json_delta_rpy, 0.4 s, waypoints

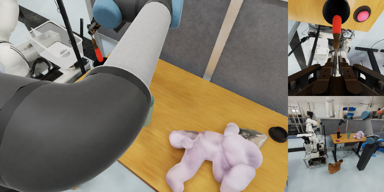R 577 525 339, -12 61 -78, -98 -19 0, 8. Camera 164 -8 760, 49 35 -80, 57 -82 -1

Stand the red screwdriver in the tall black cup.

{"arm": {"position": {"x": 0.3, "y": 0.1, "z": -125.8}, "rotation": {"roll": 0.0, "pitch": 0.0, "yaw": 0.1}, "grip": 0.00}}
